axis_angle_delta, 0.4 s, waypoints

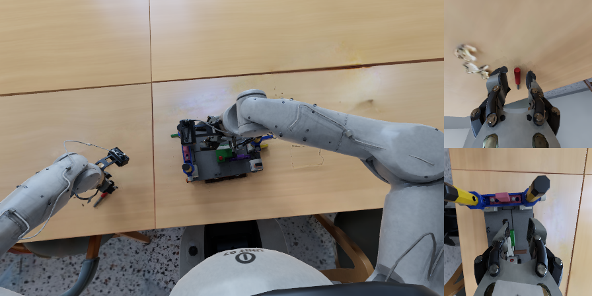R 431 80 187, 3 58 -81, 100 2 5, 37. L 318 451 30, -8 9 -99, -70 -72 -1, 35. Camera 238 32 909, 20 -2 -98, -9 -100 0

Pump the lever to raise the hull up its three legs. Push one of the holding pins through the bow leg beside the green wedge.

right position: -2.3 -1.0 0.2; rotation: -0.84 0.36 0.40 5.3; gripper: 3.8
left position: -0.1 0.0 0.4; rotation: -0.72 -0.69 0.05 7.3; gripper: 3.6
